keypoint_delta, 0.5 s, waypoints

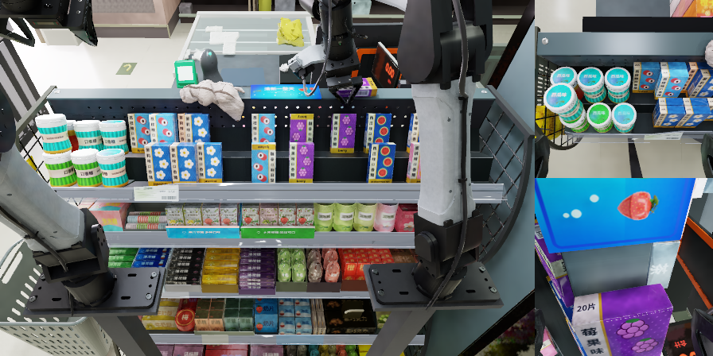R 167 388 681, 25 96 16, -1 -16 99, 98. L -331 226 547, -1 87 50, 100 1 1, 98. Camera 551, 0 70 71, 100 0 0

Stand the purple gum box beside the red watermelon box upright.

R499502500500500497499498505 L500500500
